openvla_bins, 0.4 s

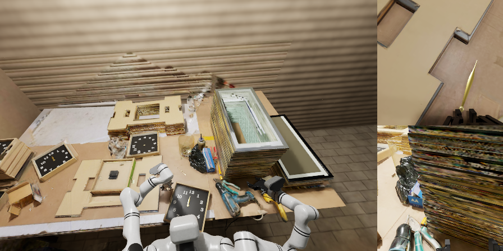R 398 346 978, -34 -7 94, 89 -35 29, 62. L -151 436 1106, -7 58 81, 81 -44 38, 17. Camera 1131, -3 -69 -72

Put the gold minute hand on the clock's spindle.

128 128 128 128 128 128 255 126 129 132 128 128 128 70
